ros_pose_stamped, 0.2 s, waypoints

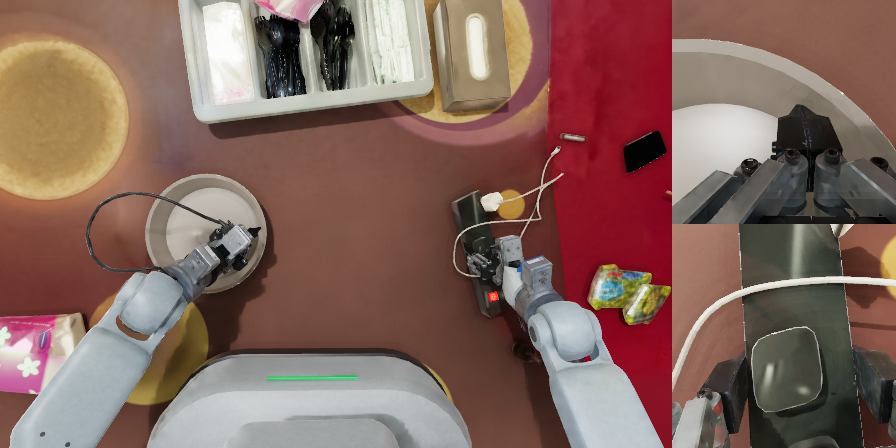R 270 -375 25, 47 12 -88, 25 -97 0, 58. L 301 121 42, 40 -45 -80, -75 -66 0, 0. Camera 297 -7 926, 2 -5 -100, 0 -100 5
right_pose: {position: {x: 0.2702, y: -0.3750, z: 0.0254}, orientation: {x: -0.961, y: -0.122, z: -0.247, w: 0.032}}
right_gripper: {position: 0.0583}
left_pose: {position: {x: 0.3010, y: 0.1206, z: 0.0422}, orientation: {x: 0.863, y: -0.394, z: 0.288, w: 0.130}}
left_gripper: {position: 0.0000}

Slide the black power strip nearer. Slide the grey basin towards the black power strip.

right_pose: {position: {x: 0.2692, y: -0.3375, z: 0.0254}, orientation: {x: -0.957, y: -0.147, z: -0.247, w: 0.038}}
right_gripper: {position: 0.0174}
left_pose: {position: {x: 0.3045, y: 0.0981, z: 0.0433}, orientation: {x: 0.855, y: -0.412, z: 0.285, w: 0.136}}
